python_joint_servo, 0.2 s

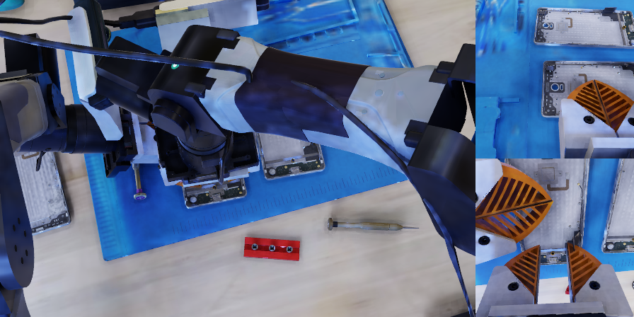R joints 47 119 91 -62 0 51, 265 36 29, 0 -1 -100, -8 -100 1, 30. L joints -5 122 66 -29 62 85, 339 48 17, -5 -88 -47, -100 6 0, 0. Camera 28 71 771, 32 -9 -94, -27 -96 0
right.servo_j([0.812, 2.073, 1.584, -1.077, 0.003, 0.893])
right.gripper.move(0.030)
left.servo_j([-0.091, 2.135, 1.148, -0.511, 1.086, 1.485])
left.gripper.move(0.000)

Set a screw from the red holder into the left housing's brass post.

right.servo_j([0.815, 2.067, 1.584, -1.092, -0.010, 0.887])
right.gripper.move(0.031)
left.servo_j([-0.092, 2.142, 1.153, -0.524, 1.044, 1.489])
